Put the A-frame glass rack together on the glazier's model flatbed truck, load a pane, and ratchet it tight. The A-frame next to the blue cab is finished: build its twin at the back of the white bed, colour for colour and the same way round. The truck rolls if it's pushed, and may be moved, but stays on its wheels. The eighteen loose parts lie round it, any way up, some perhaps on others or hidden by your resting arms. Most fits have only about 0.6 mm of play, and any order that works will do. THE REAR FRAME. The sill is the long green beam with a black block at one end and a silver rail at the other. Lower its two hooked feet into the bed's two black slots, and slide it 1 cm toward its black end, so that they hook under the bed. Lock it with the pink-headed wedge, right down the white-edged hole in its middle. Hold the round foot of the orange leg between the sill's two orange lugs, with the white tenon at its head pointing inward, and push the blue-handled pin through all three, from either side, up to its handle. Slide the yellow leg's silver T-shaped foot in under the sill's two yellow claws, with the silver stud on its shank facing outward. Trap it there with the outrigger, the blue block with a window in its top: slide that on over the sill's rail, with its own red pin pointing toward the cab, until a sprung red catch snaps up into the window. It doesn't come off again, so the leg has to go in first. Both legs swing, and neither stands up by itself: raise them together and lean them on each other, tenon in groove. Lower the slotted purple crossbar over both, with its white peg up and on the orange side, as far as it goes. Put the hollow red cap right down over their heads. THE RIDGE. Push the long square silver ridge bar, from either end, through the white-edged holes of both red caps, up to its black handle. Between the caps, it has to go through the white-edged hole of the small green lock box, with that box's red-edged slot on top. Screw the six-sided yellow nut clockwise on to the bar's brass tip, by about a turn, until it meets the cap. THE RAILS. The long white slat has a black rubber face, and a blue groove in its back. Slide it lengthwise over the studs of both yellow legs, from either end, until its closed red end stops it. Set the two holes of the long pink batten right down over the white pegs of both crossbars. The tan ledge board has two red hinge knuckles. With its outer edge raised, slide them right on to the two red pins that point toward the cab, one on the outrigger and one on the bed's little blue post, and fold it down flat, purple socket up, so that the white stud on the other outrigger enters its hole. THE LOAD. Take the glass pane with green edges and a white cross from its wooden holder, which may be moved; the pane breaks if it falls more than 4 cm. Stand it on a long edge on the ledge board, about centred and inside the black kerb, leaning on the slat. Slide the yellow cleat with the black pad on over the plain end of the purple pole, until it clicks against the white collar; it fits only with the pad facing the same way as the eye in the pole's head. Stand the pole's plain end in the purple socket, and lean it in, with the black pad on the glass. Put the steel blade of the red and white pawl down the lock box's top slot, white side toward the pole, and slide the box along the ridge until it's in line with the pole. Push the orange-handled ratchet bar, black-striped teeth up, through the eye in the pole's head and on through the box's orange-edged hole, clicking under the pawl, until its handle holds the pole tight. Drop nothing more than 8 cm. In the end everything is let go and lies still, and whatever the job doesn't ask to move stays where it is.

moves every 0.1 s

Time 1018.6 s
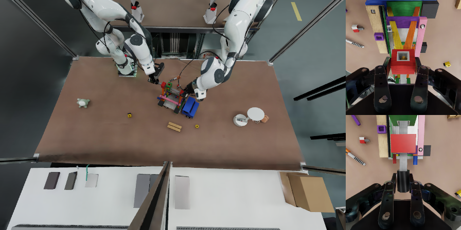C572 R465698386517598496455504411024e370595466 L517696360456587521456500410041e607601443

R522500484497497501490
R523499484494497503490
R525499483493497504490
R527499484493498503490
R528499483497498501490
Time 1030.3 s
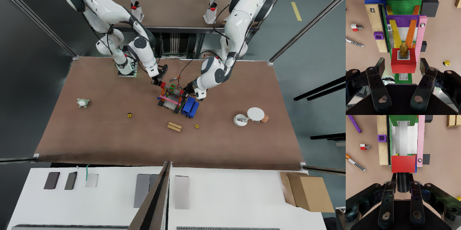C572 R472699382519598495456504410024e375596462 L517695360455587521456499410061e607600444

L522471483500498497500
L534466472500496494500
L539480464501494490491
L538496460502493488491
L534512460502492487491
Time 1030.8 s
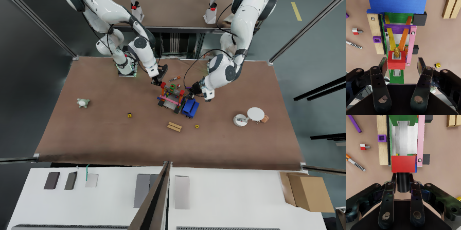C572 R472699382519598495456504410024e375596462 L527686351456588517462499408052e610600444

L528527461502492487500
L525536460502492486500
L523541460501492485500
L517531467501494488500
L517531466500494488500
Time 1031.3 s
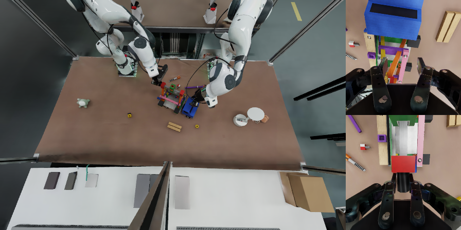C572 R472699382519598495456504410024e375596462 L534696342464592515469503405051e606602439

L519531465499493488500
L523535461499492487500
L519528468499493489500
L519531467499493488500
L520533465499492488500
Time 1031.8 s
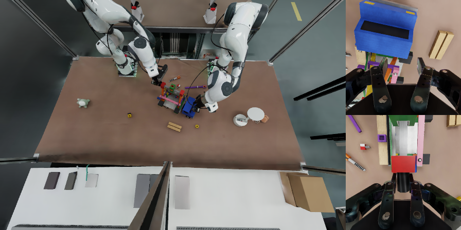C572 R472698382519598496456504410024e375596462 L540707334471595511477505403051e601607433

L522537462499491487500
L519530467499493489500
L520532466499493488500
L521533465498493488500
L523537463498492487500
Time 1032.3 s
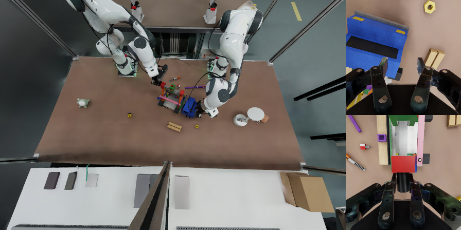C572 R472698382519598496456504410024e375596462 L545718326479597508485504401051e596612428

L519530469498493489500
L519532468498493489500
L520534467498492488500
L523538464498492488500
L519531469499494489500
